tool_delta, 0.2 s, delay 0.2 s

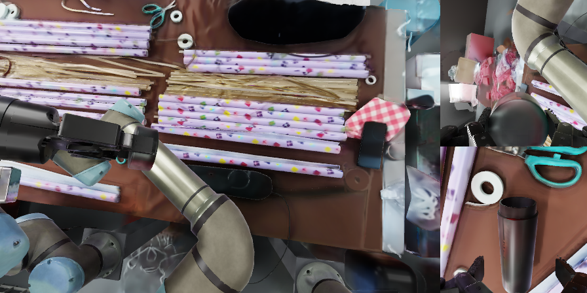R -537 732 110, -39 92 2, 29 14 -95, 87. L -136 330 46, 85 52 -10, -53 85 -7, 67. Camera 838, -5 99 15, 100 5 0

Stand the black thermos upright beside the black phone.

R499499529500500500499 L500500500500500500459
